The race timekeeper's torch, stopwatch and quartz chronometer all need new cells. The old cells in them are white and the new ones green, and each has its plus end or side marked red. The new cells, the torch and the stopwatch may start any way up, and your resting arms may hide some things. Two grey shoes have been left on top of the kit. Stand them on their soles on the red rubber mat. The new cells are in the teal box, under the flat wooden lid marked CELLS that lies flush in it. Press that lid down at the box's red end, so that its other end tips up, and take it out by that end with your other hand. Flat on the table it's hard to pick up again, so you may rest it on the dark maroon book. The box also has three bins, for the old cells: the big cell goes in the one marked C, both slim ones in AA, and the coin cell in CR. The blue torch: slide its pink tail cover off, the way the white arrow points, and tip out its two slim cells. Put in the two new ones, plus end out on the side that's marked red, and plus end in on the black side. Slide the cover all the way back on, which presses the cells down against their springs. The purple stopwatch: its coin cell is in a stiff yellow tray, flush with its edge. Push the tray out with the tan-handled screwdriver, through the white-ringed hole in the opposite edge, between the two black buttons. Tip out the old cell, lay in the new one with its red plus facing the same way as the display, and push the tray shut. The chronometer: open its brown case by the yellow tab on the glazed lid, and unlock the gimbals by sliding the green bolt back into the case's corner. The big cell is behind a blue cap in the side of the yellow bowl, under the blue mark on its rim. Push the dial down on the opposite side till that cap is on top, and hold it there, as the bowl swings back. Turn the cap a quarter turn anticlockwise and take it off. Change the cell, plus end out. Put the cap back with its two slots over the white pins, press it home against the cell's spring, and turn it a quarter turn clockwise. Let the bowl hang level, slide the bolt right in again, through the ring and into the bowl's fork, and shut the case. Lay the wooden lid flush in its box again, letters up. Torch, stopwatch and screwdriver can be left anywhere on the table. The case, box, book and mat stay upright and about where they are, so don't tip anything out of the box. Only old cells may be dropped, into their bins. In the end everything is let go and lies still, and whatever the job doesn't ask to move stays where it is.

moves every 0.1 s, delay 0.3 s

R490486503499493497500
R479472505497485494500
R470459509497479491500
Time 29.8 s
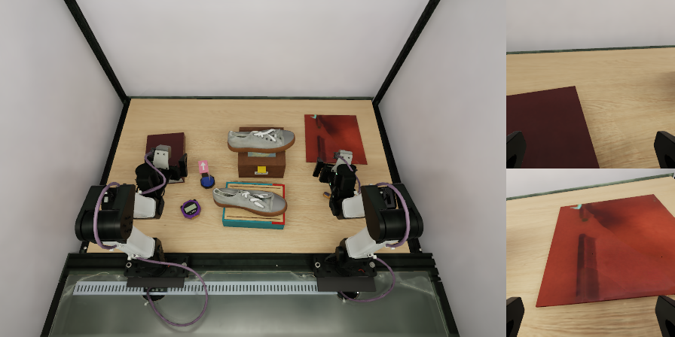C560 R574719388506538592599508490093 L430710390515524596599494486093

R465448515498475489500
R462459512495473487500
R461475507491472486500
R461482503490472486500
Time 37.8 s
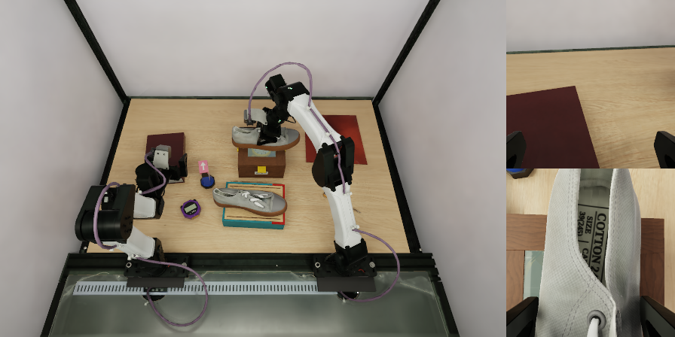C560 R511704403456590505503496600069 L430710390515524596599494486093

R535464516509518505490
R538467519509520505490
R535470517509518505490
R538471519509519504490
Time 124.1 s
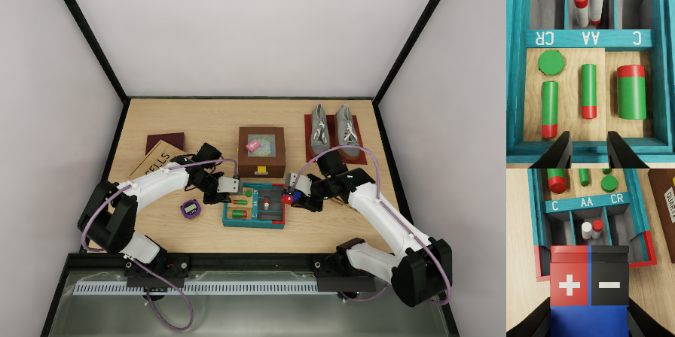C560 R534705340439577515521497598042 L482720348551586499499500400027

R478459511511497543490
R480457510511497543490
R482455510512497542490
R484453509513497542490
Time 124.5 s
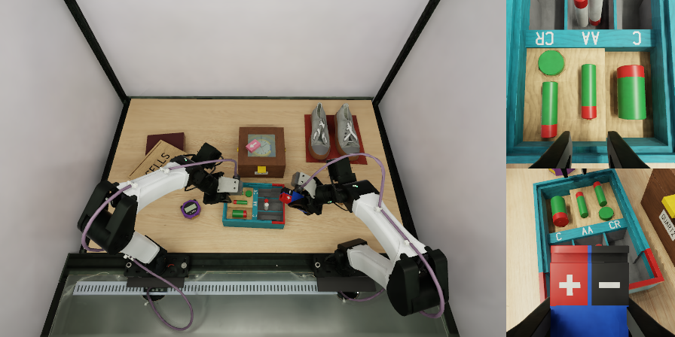C560 R532705341423561518527505596042 L482720348551586499499500400027

R486452508515495534490
R488451506516492525490
R490451505518491518490
R492456502518491513490
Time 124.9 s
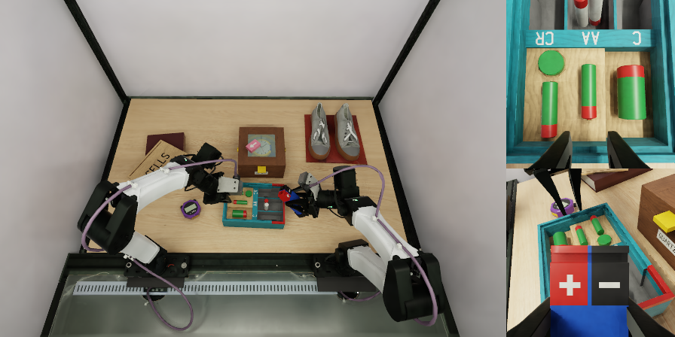C560 R530706342411539524533518593042 L482720348551586499499500400027

R494463500516491511490
R495467499515492509490
R495470499515492508490
R495475499513493506490
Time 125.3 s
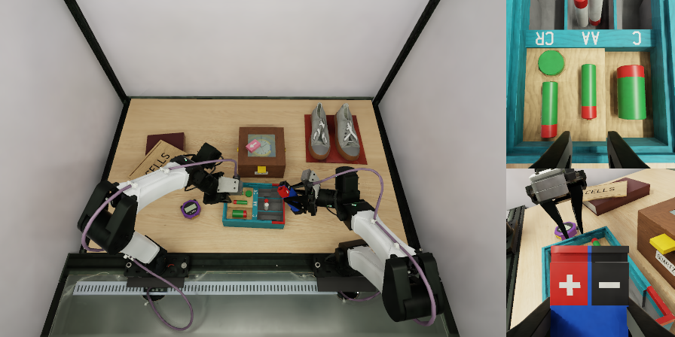C560 R528701344408530525531517593042 L482720348551586499499500400027

R496480499511494505490
R497485500509496503490
R499489502506498502490
R499493502504499501490
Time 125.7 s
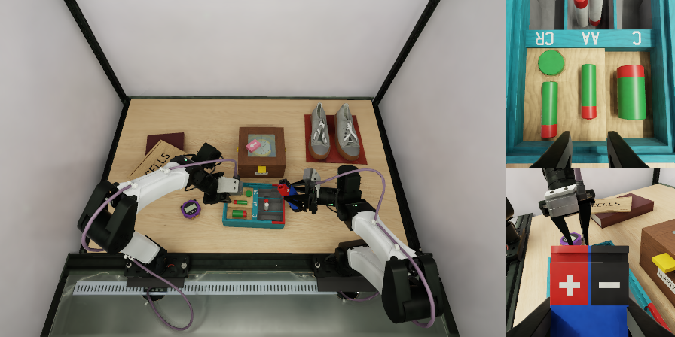C560 R528697343405523523526512596042 L482720348551586499499500400027

R500496503
R500498503
R500500502
R500502502
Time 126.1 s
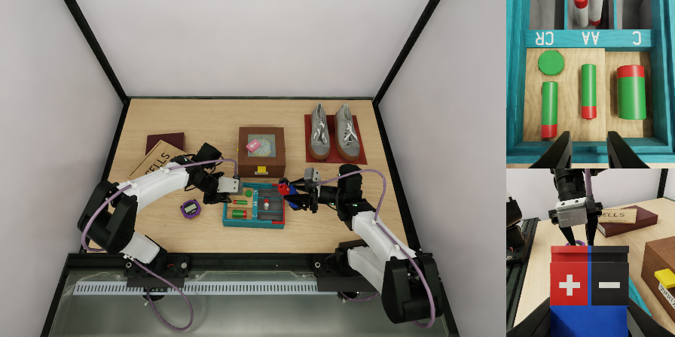C560 R527694343404520521523508597042 L482720348551586499499500400027

R501503501
R501503501
R501503501
R500503501
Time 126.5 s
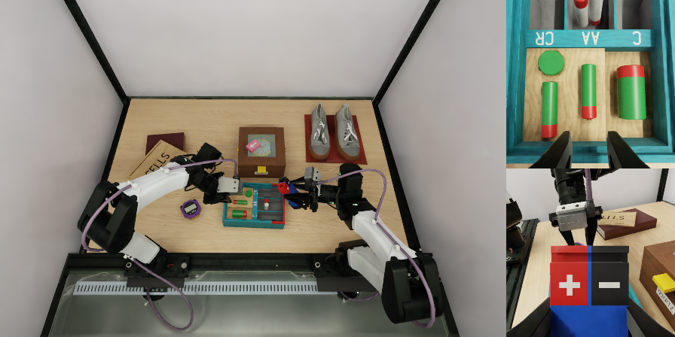C560 R527693343404519521523507597042 L482720348551586499499500400027

R500502501
R500502501
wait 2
L505506500
L508511500
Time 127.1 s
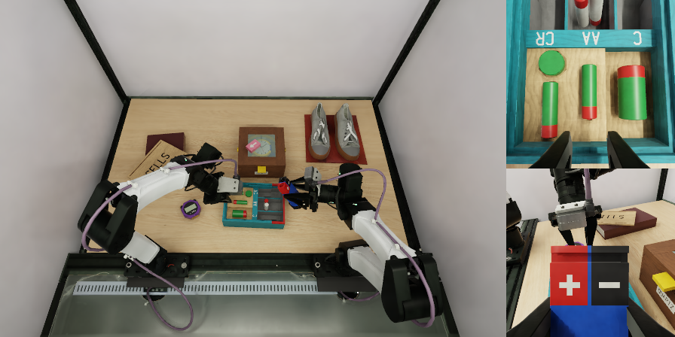C560 R527694343404519521523507597042 L482720348551586499499500400027

L511514500
L507511500
L507508502
L506506503
L507507502
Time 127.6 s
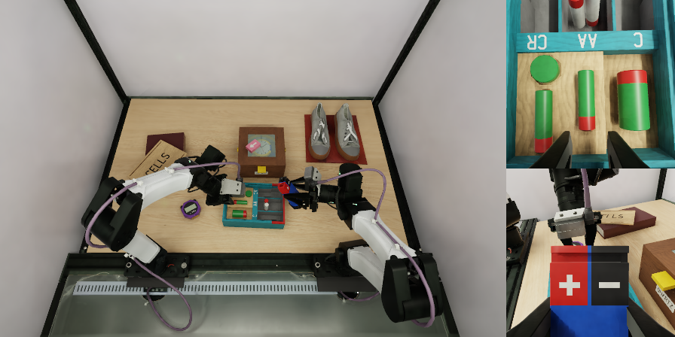C560 R527694343404520522524508597042 L485723347550587498497500400027

L506508501
L506508501
L506507501
L505505502
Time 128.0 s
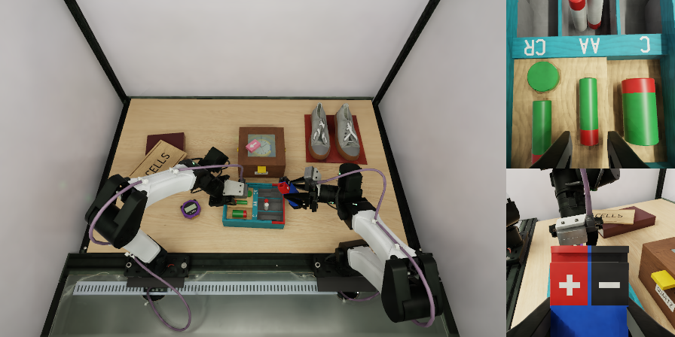C560 R527694343405520522524508597042 L487726348550586499497500400027

L503503501
L501502501
hold
hold
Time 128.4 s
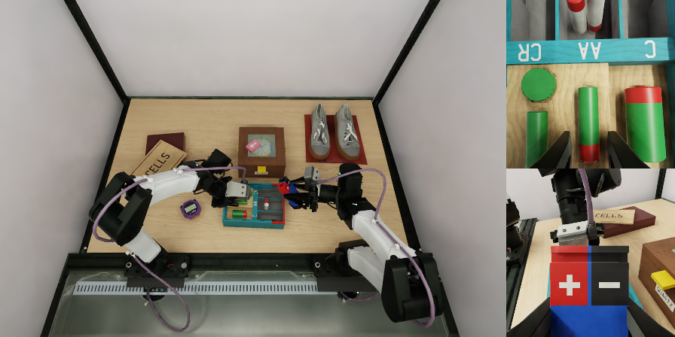C560 R527694343405520522524508597042 L488727348550586499497501400027

hold
hold
hold
hold
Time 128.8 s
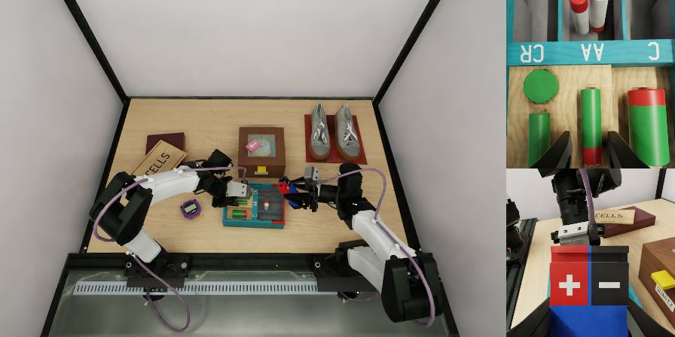C560 R527694343405520522524508597042 L488727348550586499498501400027

hold
L500500500500500500473
L500499500500501500473
L500499500500501500487
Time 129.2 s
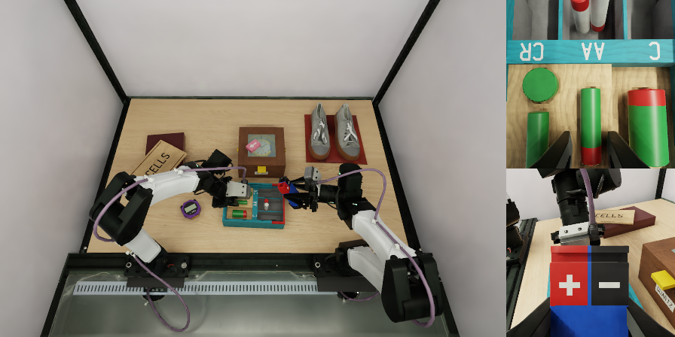C560 R527694343405520522524508597042 L488728348550586499499500400027

L499500500500501500488
L499500500500501500488
hold
L502478499502502502490
L504456499505504504490
L509442500510508508490
L513434502516511510490
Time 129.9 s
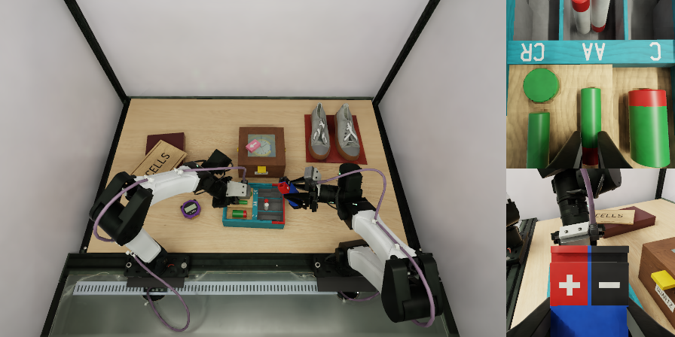C560 R527694343405520522524508597042 L488728348550586499499500400013

L511440501519513513490
L506451498519513517490
L502456499519512519490
L502457501520512519490
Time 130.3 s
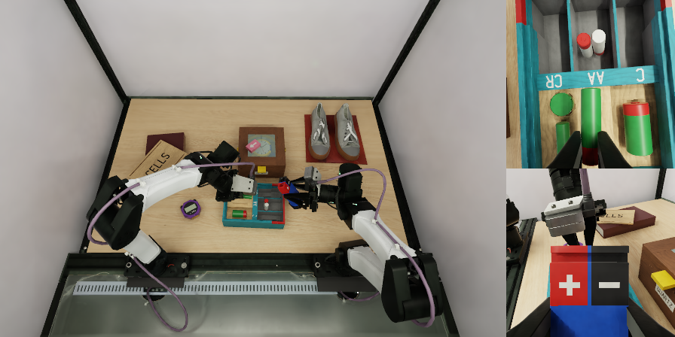C560 R527694343405520522524508597042 L495711348545589505488511401013

L502460503520512520490
L502463504520511520490
L501464504520511520490
L501462505521511520490
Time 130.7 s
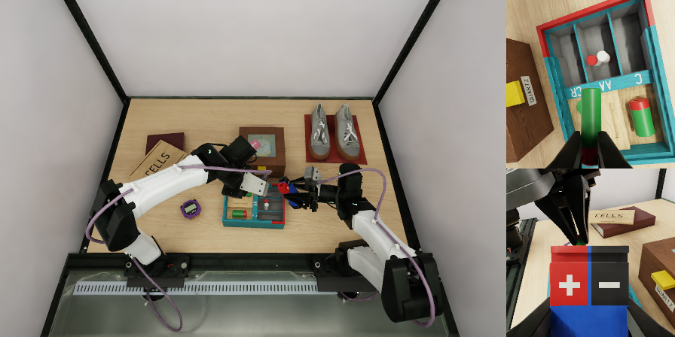C560 R527694343405520522524508597042 L500697347532593518470528409013

L501461505521512520490
L502461506521512520490
L501462506522512520490
L501462506522512520490
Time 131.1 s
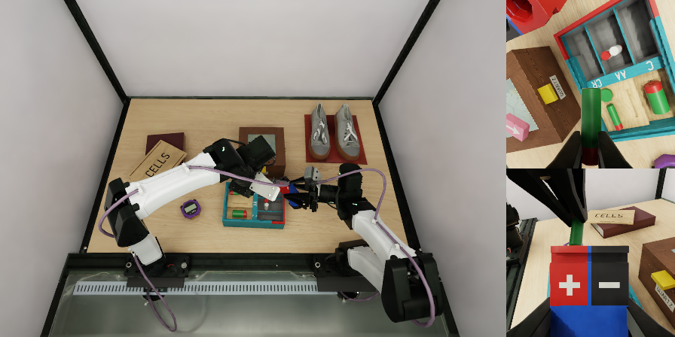C560 R527694343405520522524508597042 L504688347522593530455537418013

L500463506522512520490
L501462507522512520490
L502468506523512520490
L504473506523512520490
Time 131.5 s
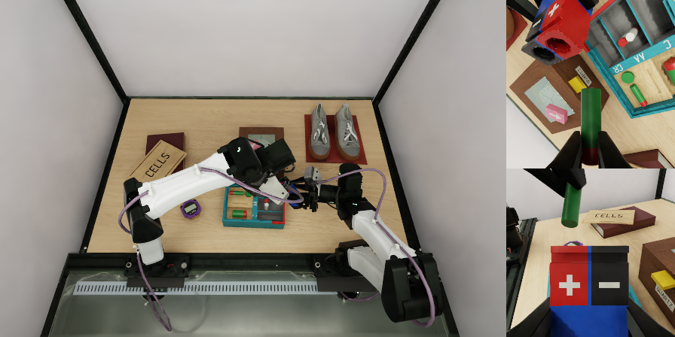C560 R527694343405520522524508597042 L509678347514589544439543433013

L502485504517508515490
L500492505512504510490
L497496506508501506490
L497496506507499503490
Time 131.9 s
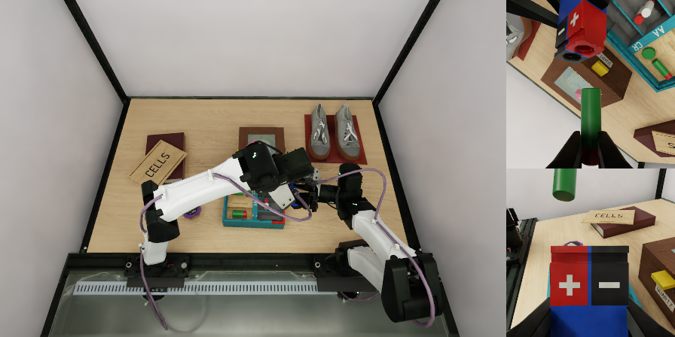C560 R527694343405520522524508597042 L514673346508581557424542450013

L499499505506499503490
L500502504505499502490
L502505503505499502490
L503504503504499501490
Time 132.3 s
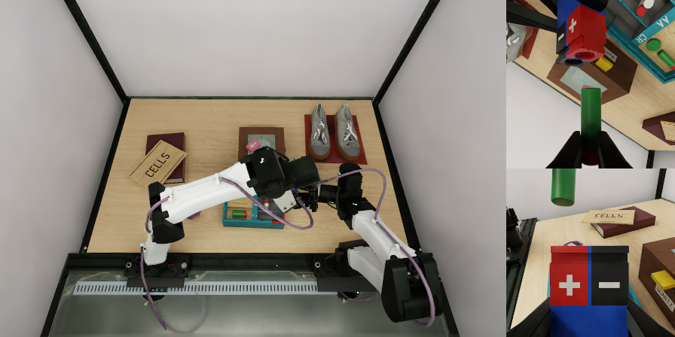C560 R527694343405520522524508597042 L514673347506580560422541453013

L503500504505499500490
L502497505505499500490
L500496505505498500490
L499496505504498500490
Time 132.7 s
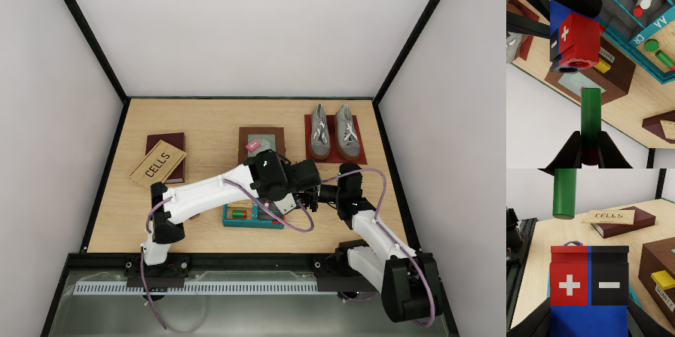C560 R527694343405520522524508597042 L515676346504580560421540453013

L499496505504498500490
L499496504504499500490
L500496503503499499490
L500497502
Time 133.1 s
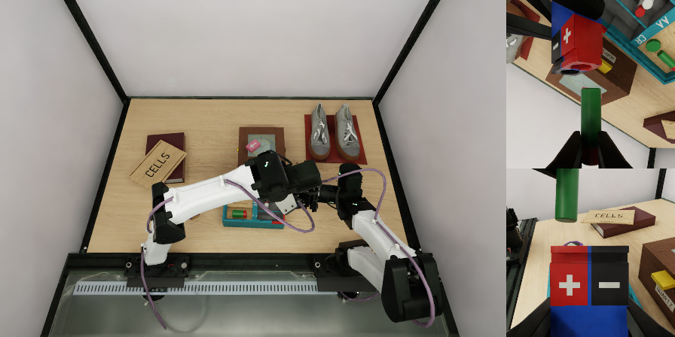C560 R527694343405520522524508597042 L515676346504579561421540454013

hold
hold
hold
hold
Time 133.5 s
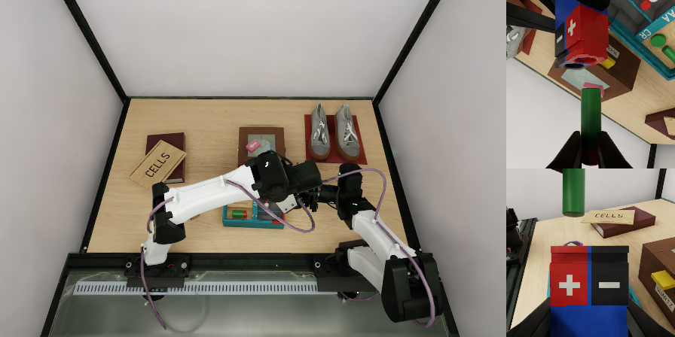C560 R527694343405520522524508597042 L515675347504577564421542454013

hold
hold
L502501499
L504503498
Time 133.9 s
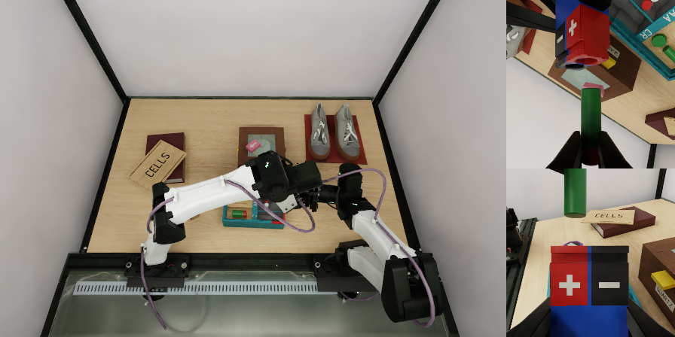C560 R527694343405520522524508597042 L515675347503577564421541454013

L505505498
L507507498
L508509498
L509510499
L508511499
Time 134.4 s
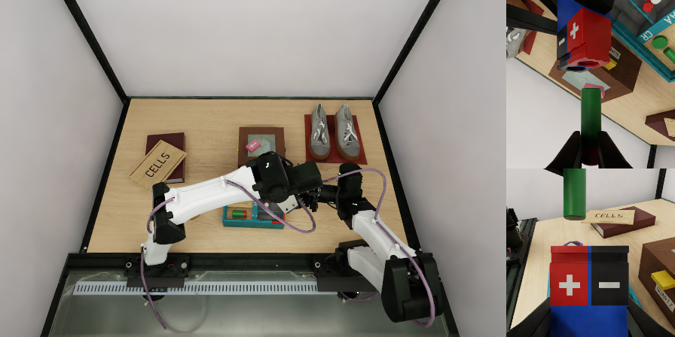C560 R527694343405520522524508597042 L516676347504577564422542454013

L506510500
L504508500
L503507500
L503506500
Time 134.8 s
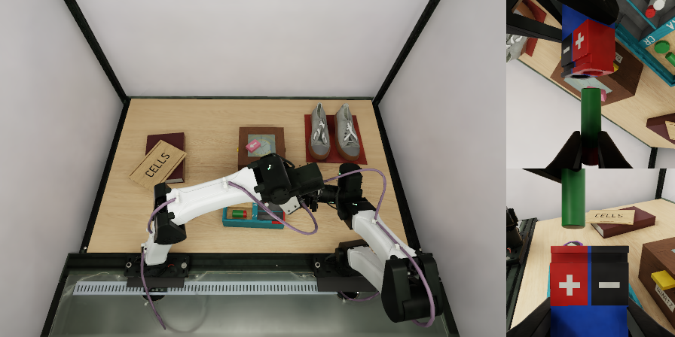C560 R527694343405520522524508597042 L518677347505577564422543454013

L503506500
L502506500
L502503499
L500500499
L500499500
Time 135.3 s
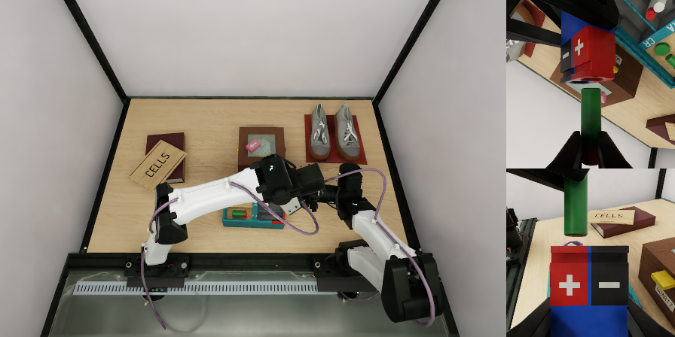C560 R527694343405520522524508597042 L518678347504577563422542454013

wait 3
L501501500
L502504500
L503506499
L504508499
L503507499
L503505499
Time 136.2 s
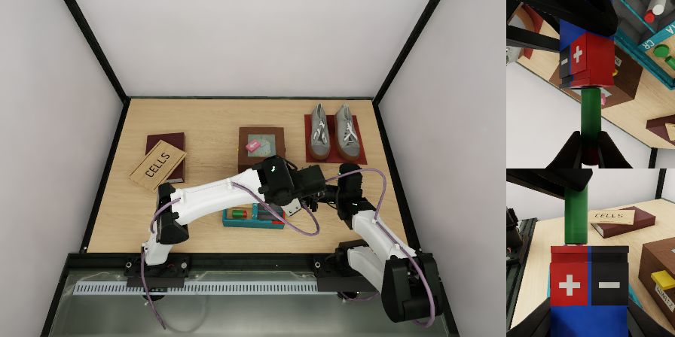C560 R527694343405520522524508597042 L519679347504577563422542454013

L503505499
L503505499
L503505499
L503505499
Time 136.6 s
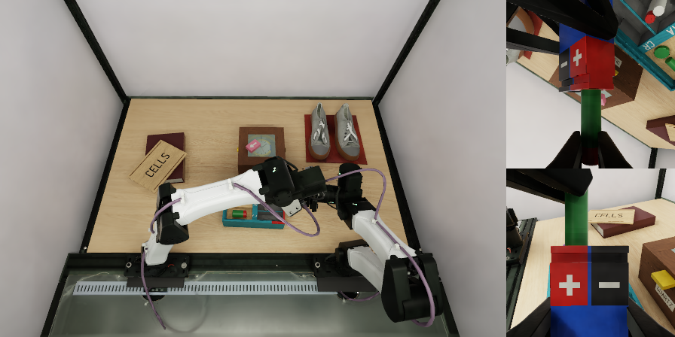C560 R527694343405520522524508597042 L519679347504577564422542454013

L503505499
L503505499
L503504499
L502504499
L502503499
hold
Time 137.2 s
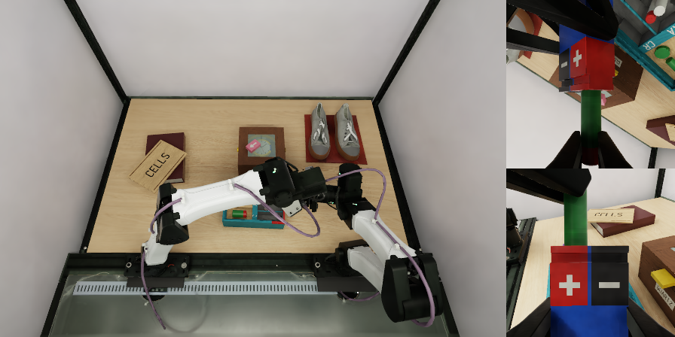C560 R527694344405521522524508597042 L519680347504577564422542454013

R500498499 L497495500
L497495501
L497495500
L497495500
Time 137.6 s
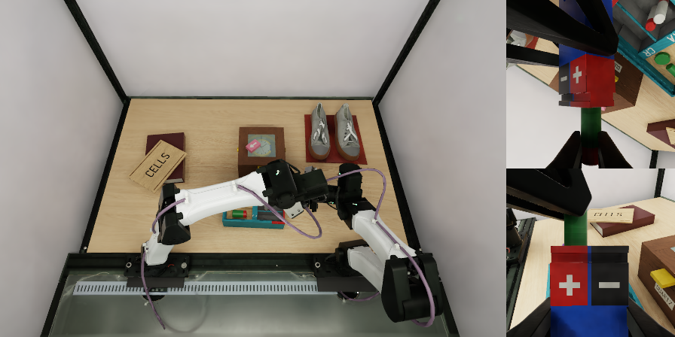C560 R527694343405520522524508597042 L520682346504577563421541454013

L498495499
L497495500
L498495500
L498495500
L498495499
L498496500
L498496500
L498497501
L498497501
L498497501
L498497501
L498497501
L498497501
L499498501
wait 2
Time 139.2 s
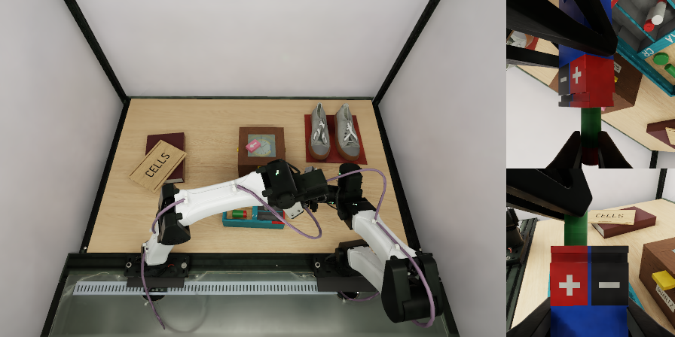C560 R527694343404520521523507597042 L520681346504578563421541454013

hold
L502503500
L504505499
L503505500500500500514
L503505500500500500514
L503505500500500500512
L503505500
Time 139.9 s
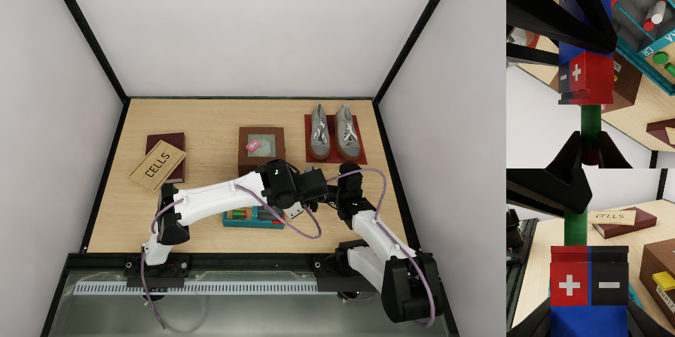C560 R527694343404520521523507597042 L520681345504578563421542454020

L503505500
L503505500
L498492494
L492479488500499500500
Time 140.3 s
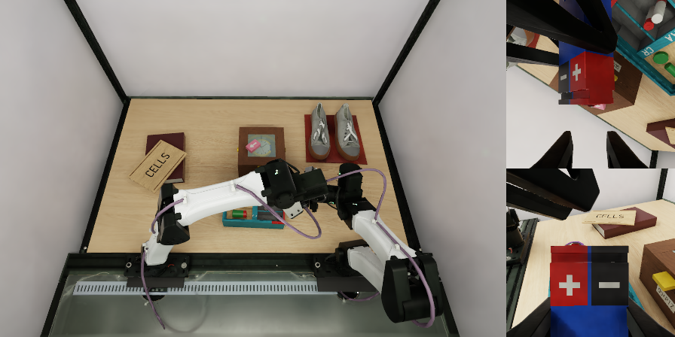C560 R527694343404520521523507597042 L520681346504577563421542454026

L487467483
L473470488498496499500
L460483492496494501500
L448494498493491503500
L458498500494493502500
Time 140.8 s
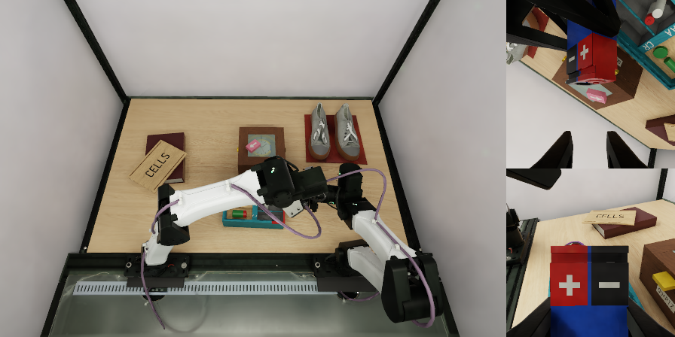C560 R527694343404520521523507597042 L518673343507577564423545454026

L460499502493492500500
L460504501492492500500
L455507501490491500500
L465505500492493499500
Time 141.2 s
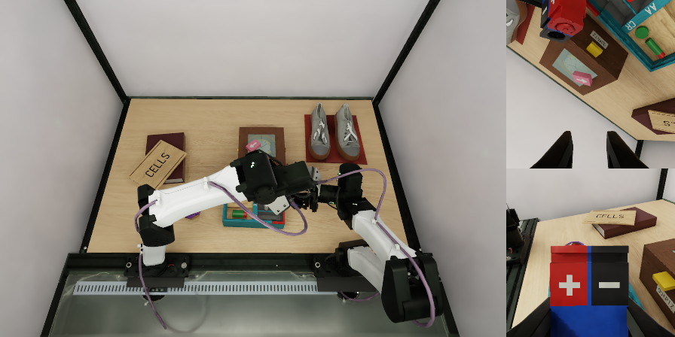C560 R527694343404520521523507597042 L506668344502578563427544448026

L464507501491492499500
L464512501489490499500
L460518503487488500500
L460524505485485499500
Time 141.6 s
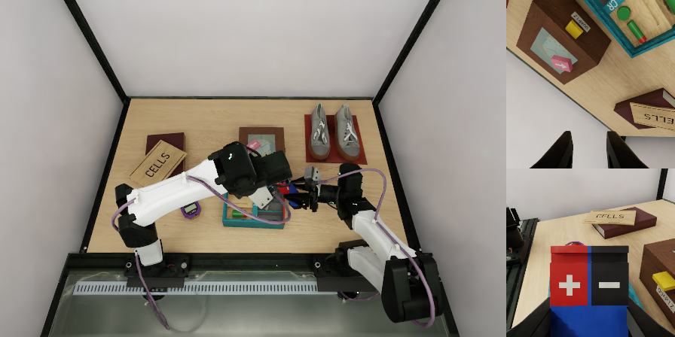C560 R527694343404520521523507597042 L494668345499581559432543441026

L463530504483483499500
L476527500485487499500
L484532501484486499500
L488537501484484498500
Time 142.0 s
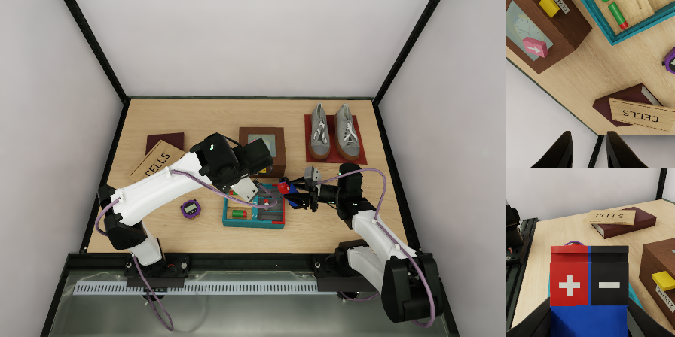C560 R527694343404520522523507597042 L479673349489587549444535425026

L491548504482481498500
L497555506481479498500
L505546504485484498500
R495498497499505503490 L515546503486485498500
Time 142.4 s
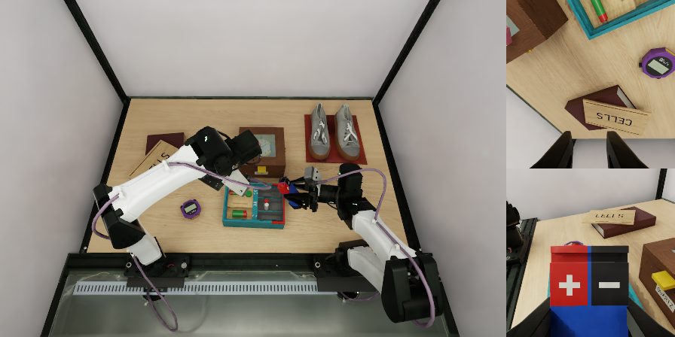C560 R527694343404520522524507597042 L473681351483592536457526414026

R489496494498509506490 L520546502488486497500
R485495492497512509490 L523550502488485497500
R483495490496514511490 L525552503488485498500
R486494496494517512490 L528552502488485498500
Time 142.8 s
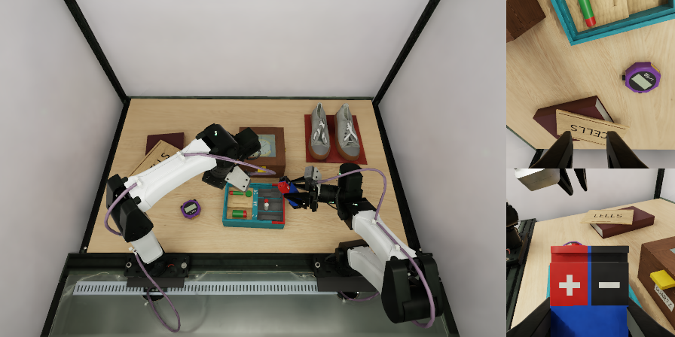C560 R527693344405519525527508596042 L475690353479594526468519407026

R488492500495519513490 L529551502489485497500
R494494504496517511490 L524537501492488497500
R495495505496518511490 L527533502493489496500
R494494505497519511490 L530532502493489495500
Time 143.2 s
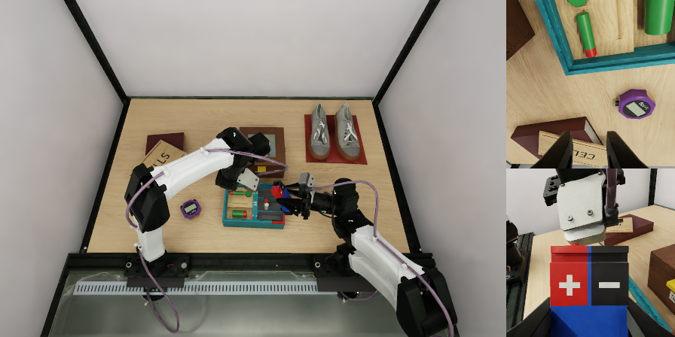C560 R519691337406512532534515593042 L482706355475596514482510402026

R492493502497521512490 L534538502492488495500
R495492503499517511490 L527534499492490497500
R497490506498522513490 L518523496494493497500
R495487507497527516490 L512510495495496497500
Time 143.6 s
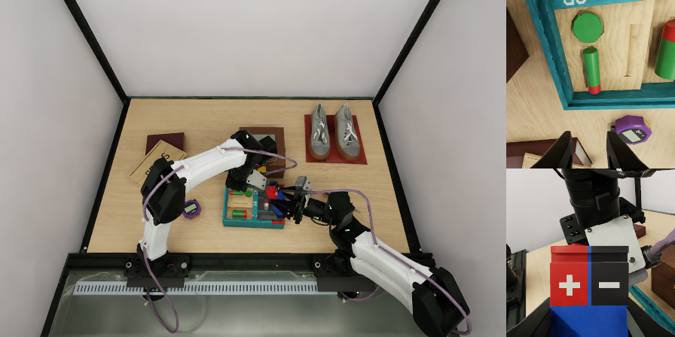C560 R514691334409508540541522589042 L488715358476597509492507401026

R497489505498523515490 L509503495496497497500
R497486504498523517490 L508503494496498498500
R506483513499527518490 L507504494496499498500
R505476509500526520490 L506505493496499499500
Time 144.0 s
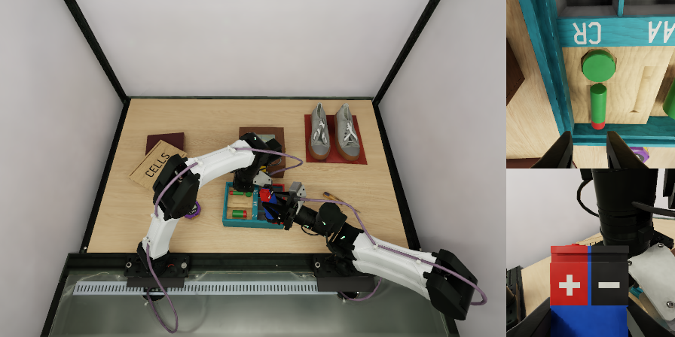C560 R507691331413506550549527583042 L490718358476597507496506400026

R506475505501519519490 L505505494496499499500
R510470509501519520490 L503504495497500500500
R509468509500517520490 L501503496
R505471505500515519490 L499501497
